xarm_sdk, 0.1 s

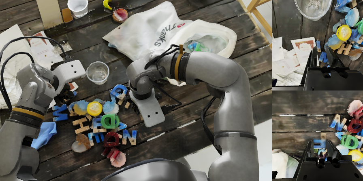R 223 -72 47, -25 1 -97, -2 100 1, 31. L 348 114 51, 3 -23 -97, -98 -19 1, 22. Camera 84 4 701, 30 -11 -95, -34 -94 0
right.set_servo_cartesian([223.3, -71.7, 46.9, 179.3, -14.4, -178.5])
right.set_gripper_position(326)
left.set_servo_cartesian([347.8, 114.2, 51.3, 179.4, -13.5, -79.0])
left.set_gripper_position(230)

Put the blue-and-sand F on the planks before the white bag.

right.set_servo_cartesian([193.8, -85.2, 38.8, 180.7, -14.4, -178.8])
right.set_gripper_position(0)
left.set_gripper_position(226)
